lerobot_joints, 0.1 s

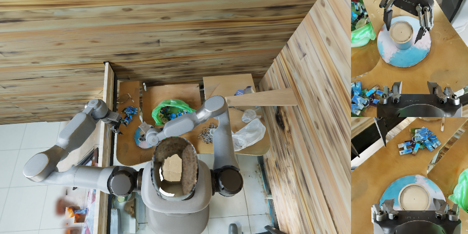R joints -155 -91 101 107 131 -13 62, 331 221 74, 34 35 -87, 71 -70 -1, 80. L joints 131 5 -93 -110 -11 6 79, 335 348 125, -6 -20 -98, -96 29 0, 54. Camera -50 -11 1258, 39 2 -92, 1 -100 -2
{"right_j1.pos": -155.0, "right_j2.pos": -90.6, "right_j3.pos": 100.7, "right_j4.pos": 106.7, "right_j5.pos": 130.9, "right_j6.pos": -12.9, "right_j7.pos": 62.4, "right_grip.pos": 77, "left_j1.pos": 131.1, "left_j2.pos": 5.2, "left_j3.pos": -93.0, "left_j4.pos": -109.8, "left_j5.pos": -11.0, "left_j6.pos": 6.4, "left_j7.pos": 79.0, "left_grip.pos": 53}

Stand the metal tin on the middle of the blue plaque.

{"right_j1.pos": -155.2, "right_j2.pos": -90.5, "right_j3.pos": 100.5, "right_j4.pos": 106.8, "right_j5.pos": 130.7, "right_j6.pos": -12.6, "right_j7.pos": 62.5, "right_grip.pos": 83, "left_j1.pos": 131.1, "left_j2.pos": 5.2, "left_j3.pos": -93.0, "left_j4.pos": -109.8, "left_j5.pos": -11.0, "left_j6.pos": 6.4, "left_j7.pos": 79.0, "left_grip.pos": 53}
